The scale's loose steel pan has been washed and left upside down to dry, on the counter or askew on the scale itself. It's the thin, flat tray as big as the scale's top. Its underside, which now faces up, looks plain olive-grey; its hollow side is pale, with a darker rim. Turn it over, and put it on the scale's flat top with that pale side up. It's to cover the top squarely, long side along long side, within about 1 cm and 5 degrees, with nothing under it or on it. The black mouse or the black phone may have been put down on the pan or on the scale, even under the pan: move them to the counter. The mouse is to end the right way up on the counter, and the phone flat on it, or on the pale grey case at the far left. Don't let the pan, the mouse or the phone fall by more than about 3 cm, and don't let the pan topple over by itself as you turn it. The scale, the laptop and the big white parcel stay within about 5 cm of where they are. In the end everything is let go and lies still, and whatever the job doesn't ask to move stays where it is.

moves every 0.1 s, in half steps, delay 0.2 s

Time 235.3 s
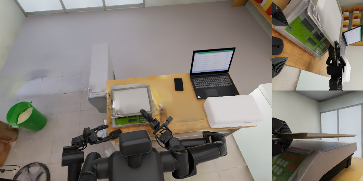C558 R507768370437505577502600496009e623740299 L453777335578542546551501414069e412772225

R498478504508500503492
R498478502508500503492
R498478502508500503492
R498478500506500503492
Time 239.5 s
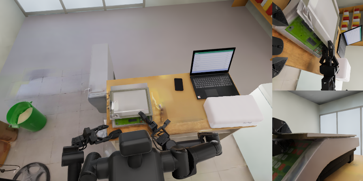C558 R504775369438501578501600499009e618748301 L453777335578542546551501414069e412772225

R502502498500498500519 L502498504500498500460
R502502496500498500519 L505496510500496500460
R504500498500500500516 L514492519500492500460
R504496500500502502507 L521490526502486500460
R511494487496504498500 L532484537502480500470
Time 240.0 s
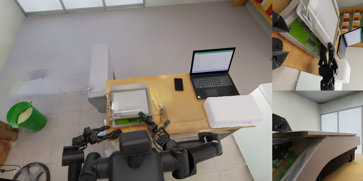C558 R504776368437502578501600499023e619747300 L454777336577542548553500415037e413773226

R515494472491504493500 L539482544500476498482
R518494462483506490500 L541476546504478498500
R520496460478510486500 L541476546504478500500e505528548
R514494464474512485500 L534484536502484500500e488516542
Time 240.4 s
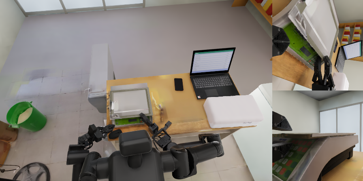C558 R507776364439508579505600494027e620747299 L459775344568543559566500425000e414776230

R511496469470512483500 L529488525504494500500
R506492477477510488500 L516498520502496500500
R502490484485506492500 L514502517500496500500
R499494492494502497500 L509502513e488502517
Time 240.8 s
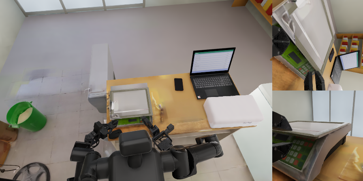C558 R511776357449532580517595473027e618750298 L465773351561542567574500432000e413780237

R498494500 L507500509e485496510
R500496502 L501500506
R500494502e501506490
R500494504e501506490
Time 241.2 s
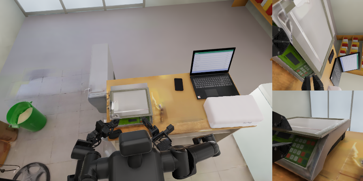C558 R510776356451536579519593470027e616753299 L466774353560542568575500433000e412780240

R502494504
R502494504
R502494504
R502494504
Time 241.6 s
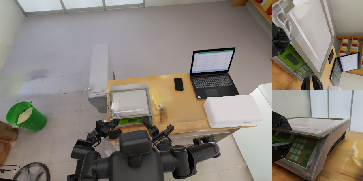C558 R510776356451535579519593470027e616753298 L466773353560542568574501433000e411780240

R500492504
R500492504
R500492504
R500492504
R500492504
R500492504
R500492504
R500492504
R500494502
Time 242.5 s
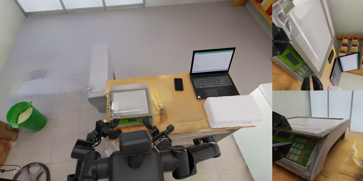C558 R510776356451535579519594470027e616753298 L466773353560542568574501433000e411780240

hold
hold
hold
hold
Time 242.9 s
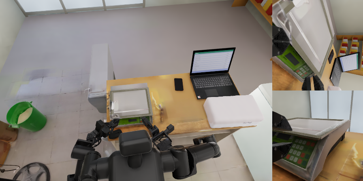C558 R510775356451535580519594470027e616753298 L466773353560542568574501433000e411780241

R500500502500502500472 L500500502
R498500504500502500472 L500500504
R496504504498500500481 L500500504
R498504504 L500498504
R498496516 L500498514
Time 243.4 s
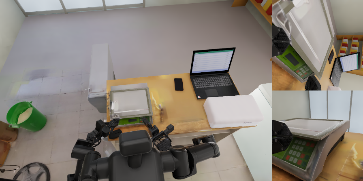C558 R510776357451535580518594470001e616754299 L466774354560542568574501433000e411780241

R497498525 L499498524
R498492534 L498496532e480502538
R498494538 L496496539e477500543
R500492540e503492506 L490498541
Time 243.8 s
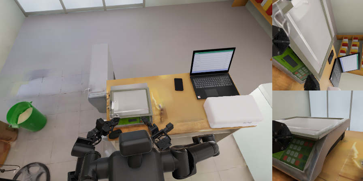C558 R510776360451537579518593468000e616753300 L467774357561542567574500433000e410781246

R500490540e502492504 L494496539
R502492540 L496496539
R500494540 L496496539
R500492536 L494498533
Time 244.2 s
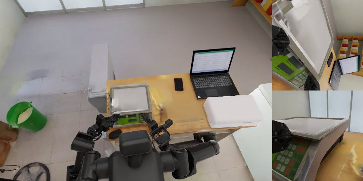C558 R509776367451536579518593469000e616751302 L466774364561542567574500433000e407782254

R499490528 L495498527
R500494522 L496498519e486492516
R500494518 L496498515e483492512
R500492502 L496496500
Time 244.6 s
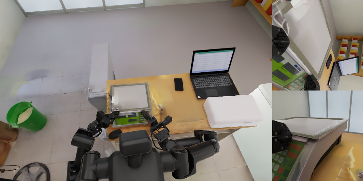C558 R509776372451536579519593469000e616750304 L466773369561542567574500433000e406782260

R503488488 L499492488
R500498486 L503494488
R499506492 L501498494
R502506498
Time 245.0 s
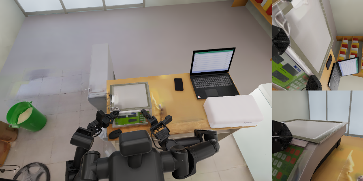C558 R509774373451535580518594471000e616749305 L465773369560542568574501433000e404781261

R502506498
R502504498
hold
hold
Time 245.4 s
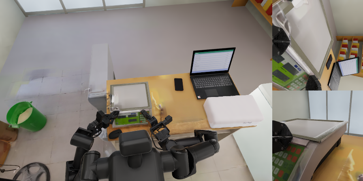C558 R509774372451535580518594470000e616749304 L465773369560542568574501433000e405781260

R500504498
R500504498
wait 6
R501482492500500500540 L501480492500498500540
R502464484500500500540 L500462484500498500540
R533436472500478500540 L469430471504500500540
R565418465500456500534 L437412461504500500535e478488539
R583400471504456502522e582178310 L430422471504496502522e472482535
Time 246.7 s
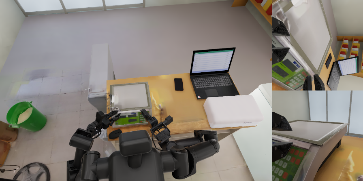C558 R509771369448537577520593469037e620740299 L464766364562543566574499432037e405782264

R581390467505458506512e535216307 L440440484506494503513
R562402479505476508500e504306355 L469468493
R546424497505492508500e492392408 L482490504e482488502
R521466510508500499500 L494500503
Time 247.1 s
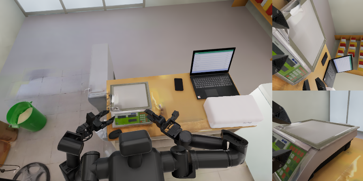C558 R517764364433538564527593473058e630712283 L455755359561541568574500433059e401780267

R502494502 L496500502
hold
hold
hold
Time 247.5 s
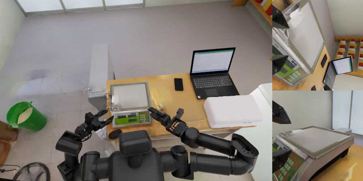C558 R522757364431535563526594476059e629700274 L454755359560541569575501434059e400778267

hold
hold
hold
hold
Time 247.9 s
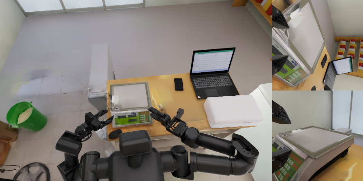C558 R522757364431535563526594476059e629700273 L454755359560541569575501434059e400778267

hold
hold
hold
hold
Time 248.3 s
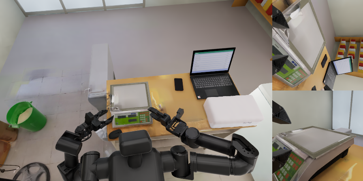C558 R522757364431535563526594476059e629700273 L454755359560541569575501434059e400778267

hold
hold
hold
hold
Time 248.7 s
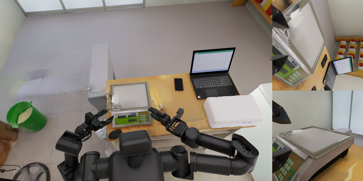C558 R522757364431535563526594476059e629700273 L454755359560541569575501434059e400778267

done
